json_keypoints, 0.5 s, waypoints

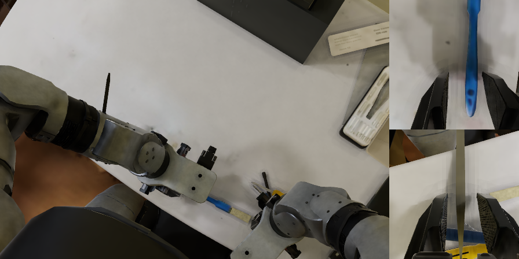R 155 -111 19, -25 6 -97, 24 97 0, 26. L 161 37 12, 3 -41 -91, -100 -7 0, 31. Camera 111 -10 845, 16 9 -98, 50 -86 0
{"right": {"points": [185.2, -118.1, 135.0, 149.5, -133.5, 19.1, 160.6, -88.6, 18.9]}, "left": {"points": [158.3, 86.5, 121.9, 135.7, 35.7, 12.5, 186.9, 39.1, 12.4]}}

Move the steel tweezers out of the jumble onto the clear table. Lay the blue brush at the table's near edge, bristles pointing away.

{"right": {"points": [183.4, -118.6, 130.8, 150.7, -121.5, 14.9, 155.4, -102.1, 14.9]}, "left": {"points": [152.6, 86.1, 121.9, 145.7, 36.4, 12.5, 165.6, 37.7, 12.5]}}
